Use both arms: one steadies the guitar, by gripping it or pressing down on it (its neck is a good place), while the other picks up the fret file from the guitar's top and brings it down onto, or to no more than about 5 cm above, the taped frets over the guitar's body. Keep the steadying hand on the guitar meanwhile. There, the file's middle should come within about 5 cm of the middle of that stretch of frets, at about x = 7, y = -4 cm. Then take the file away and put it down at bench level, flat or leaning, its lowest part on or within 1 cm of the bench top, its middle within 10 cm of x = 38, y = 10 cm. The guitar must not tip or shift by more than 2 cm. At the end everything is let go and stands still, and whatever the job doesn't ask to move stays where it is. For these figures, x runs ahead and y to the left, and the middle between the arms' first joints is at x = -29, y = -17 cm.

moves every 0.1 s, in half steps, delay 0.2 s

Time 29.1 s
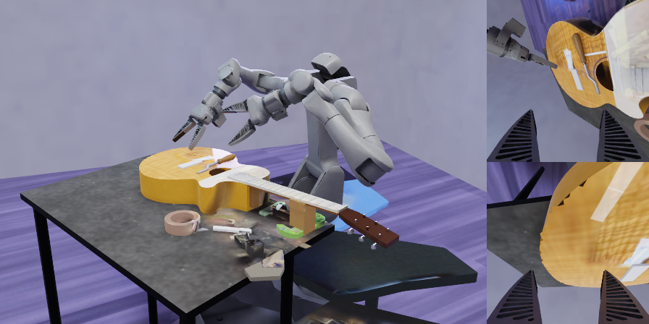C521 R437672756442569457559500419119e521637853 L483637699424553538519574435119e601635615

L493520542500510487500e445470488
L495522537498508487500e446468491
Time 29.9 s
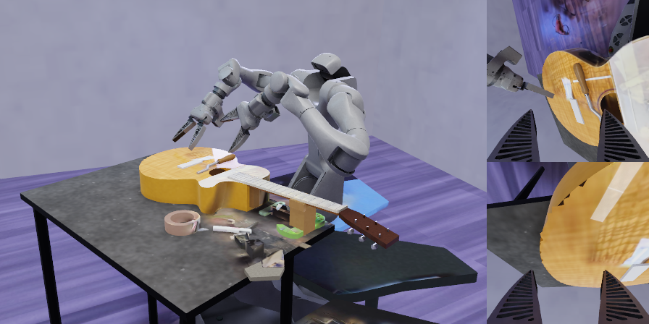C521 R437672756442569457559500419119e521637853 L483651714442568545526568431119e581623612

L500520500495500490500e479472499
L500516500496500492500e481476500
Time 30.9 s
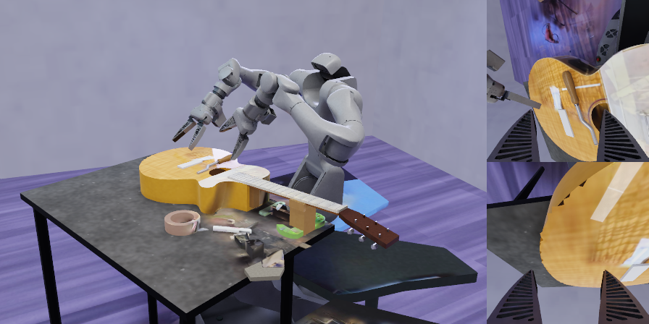C521 R437672756442569457559500419119e521637853 L484658714450576542533561428119e575616612

hold
R502504501500500500460 L499502502495496496500
R502510501500500500460 L498506506492494493500
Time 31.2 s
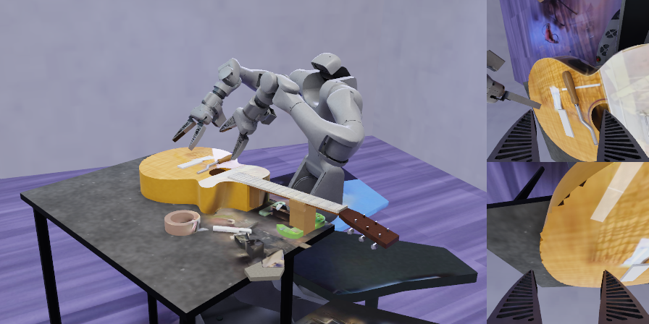C521 R437672756442569457559500419119e521637853 L484658714450576542533561428119e574616612

R504514501500500500460 L491502514484488490485e428406516
R506518500500500500460e502532490 L486500510477484487485e409346533
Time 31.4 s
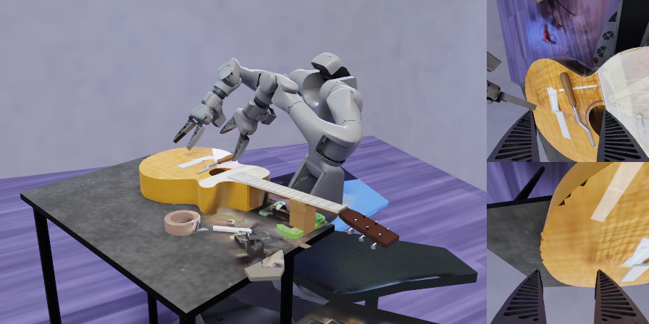C521 R437672756442569458559500419087e521637853 L485660715453579539536558427119e571615612

R507516498500500500460e500534489 L478486509470480489482e399314561
R501500498499500502470 L473482509468478488489e398312593
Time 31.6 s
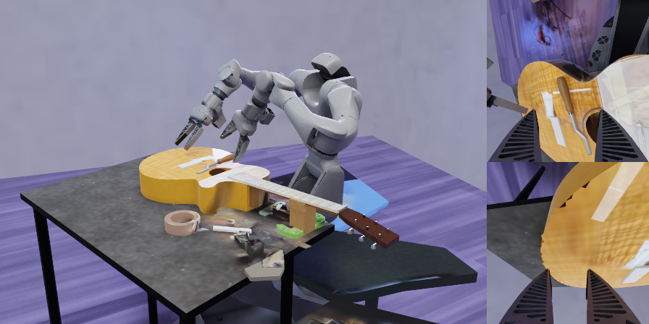C521 R437674757442570458559500419053e521639853 L486664716457584534542552425106e563607614

R500502500499500502481 L472482513468478488483e408326618
R501508503500500500492 L470480517469480491489
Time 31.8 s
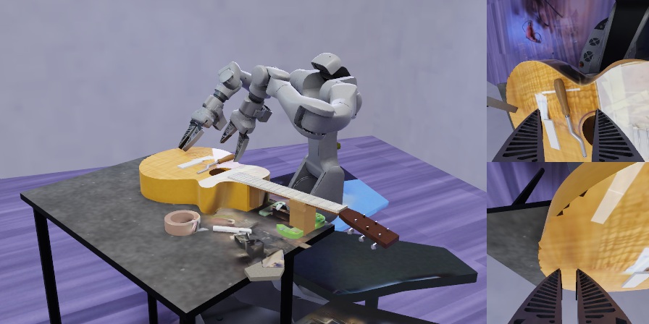C521 R438676756442570458559500419021e521642852 L486666717462590523551541424094e554592620

R506510502500500500495 L480494520472482488484
R506512502e505524493 L486506521472484483489
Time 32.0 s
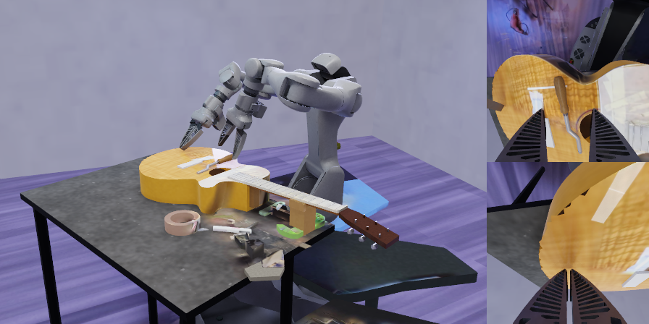C521 R438676757441569458559500419004e522643852 L484665718466594510559529425081e544576632

R506510502e503524492 L488506517474484484485e475418640
R504508501 L488504515475486487490e489434636
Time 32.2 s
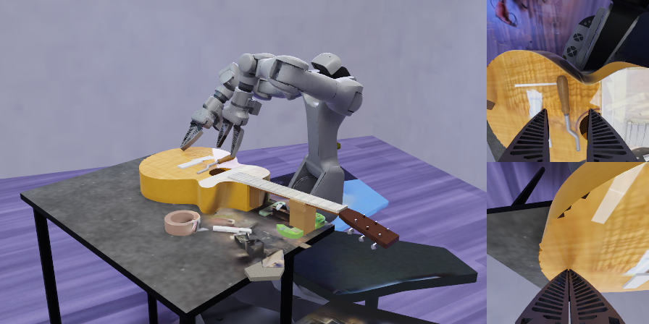C521 R438677757441569458559500419000e522645851 L483667720474596496567515427067e538564649

R506508502 L487504512483492494493
R504508501 L490506511491496497500
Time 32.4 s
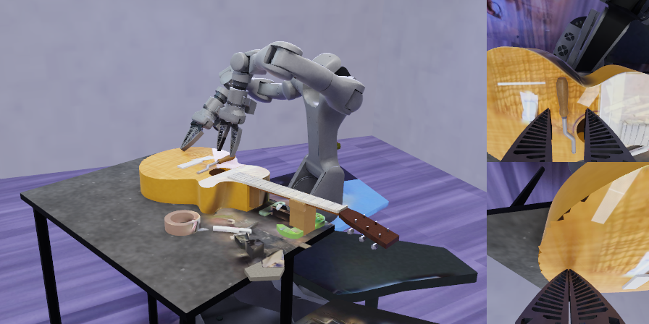C521 R438677757441569458559500419000e522647851 L483668720480597488571506430059e536559658

R504508501 L498516506e505484540
R506508502 L498520506e511480534
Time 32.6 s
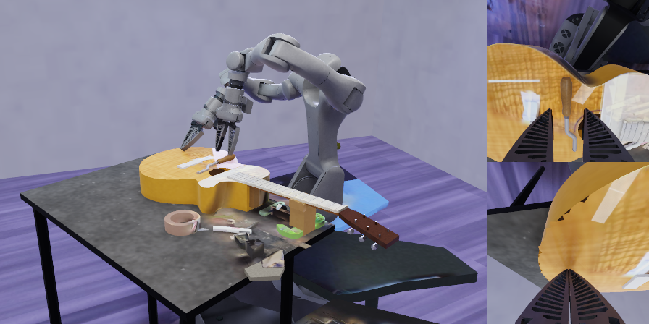C521 R438677757441569457558500419000e523647850 L481668722482597483573502431055e535556667

R506508502 L494514504
R504508501 L497516501
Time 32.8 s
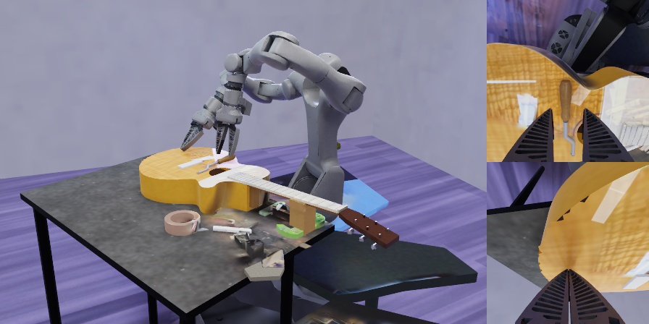C521 R438677757441569457558500419000e523647850 L481671722484597481574500432055e535554671

R504508501 L500518500500500500495
R506508502 L500516500500500500495e516480527
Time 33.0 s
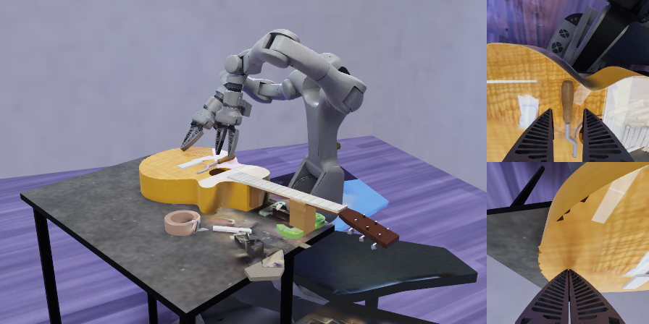C521 R438677757441568458558500419000e523647850 L481672722483597481573500432055e536554673

R506508502 L500514500500500500493e522472533
R504508501 L491502501499502504495
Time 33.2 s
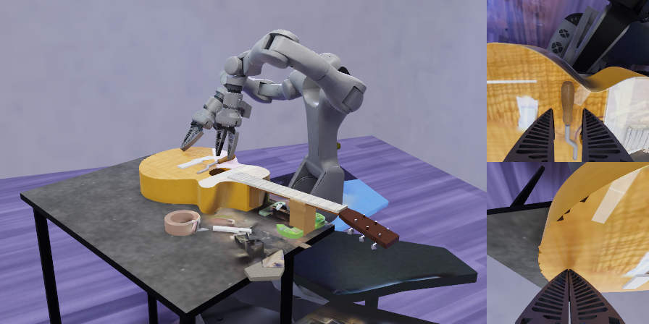C521 R438677757441568458558500419000e523647850 L482674722484597482574499432051e536553674

R504508501 L496502501499500502460
R506508502 L497502501500500500460
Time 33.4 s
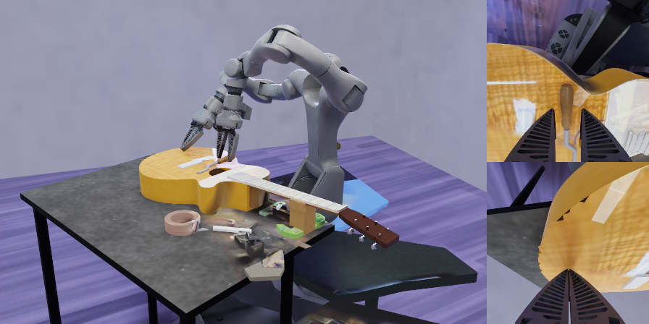C521 R438677757441568458558500419000e523647850 L481675722483597481573500432046e537551677

R506508502 L497502501502500501477
R504508501 L498502499499500502481
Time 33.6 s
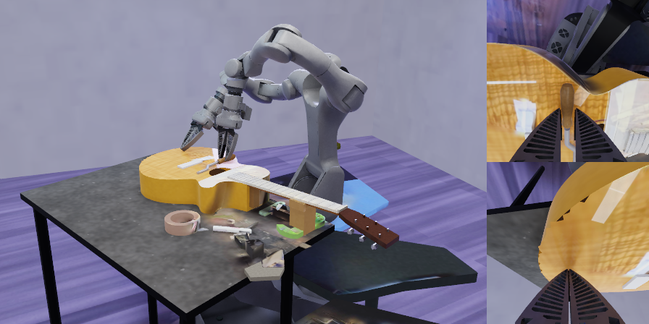C521 R438677757441568458558500419000e523647850 L481675722483597481573500432022e538551677

R504508501 L501502498500500500481e504496506
R506508502 L501502498500500500481
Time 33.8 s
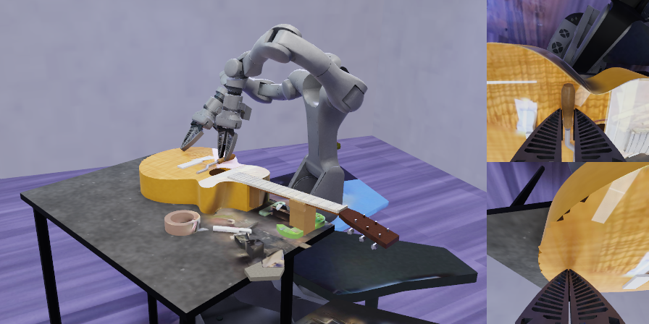C521 R438677757441568458558500419000e523647850 L481675723483597482573500432020e538551677

R506508502 L500494500
R504508501 L500488500
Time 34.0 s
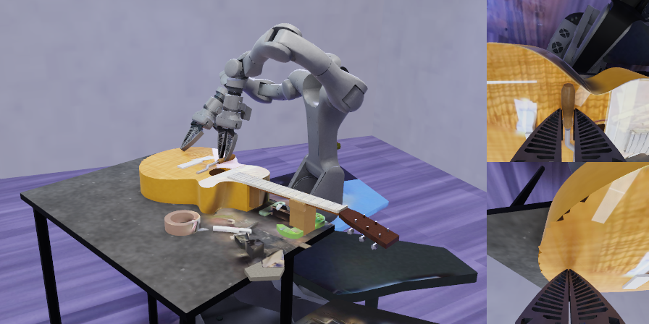C521 R438677757441568458558500419000e523647850 L481675723483597481573500432020e538551678

R504508501 L500484500
R506508502 L499484502e525476520
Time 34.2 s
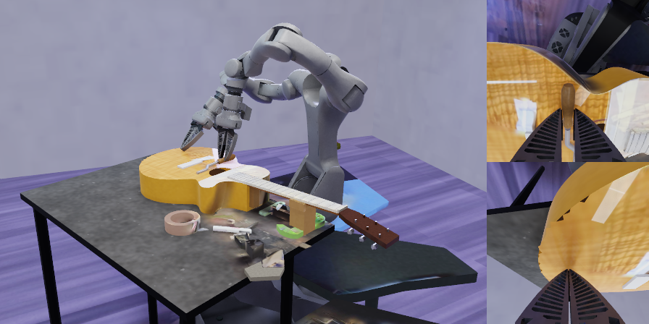C521 R438677757441568458558500419000e523647850 L481675722483597481573500432020e538550678

R506508502 L499484502e527474525
R504508501 L491482501
